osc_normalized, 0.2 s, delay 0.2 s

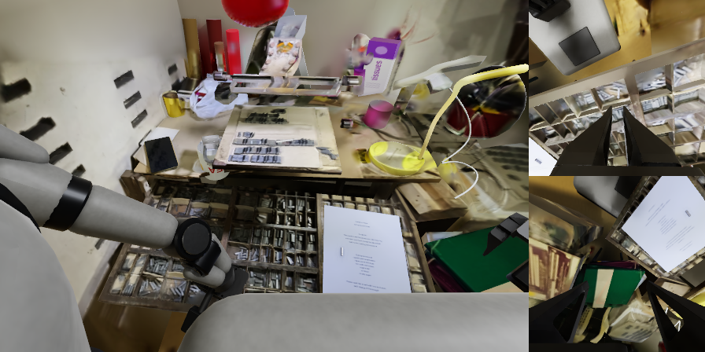R 220 -364 122, 0 -1 -100, 87 49 0, 89. L 261 155 -69, 10 4 -99, 41 91 7, 16. Base. Camera 64 61 522, 69 0 -72, 0 -100 0

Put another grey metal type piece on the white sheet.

[0.000, 0.000, 0.000, 0.000, 0.000, 0.000, -0.99, -0.001, -0.006, -0.001, -0.002, 0.000, -0.004, 0.61, 0.000, 0.000, 0.000]
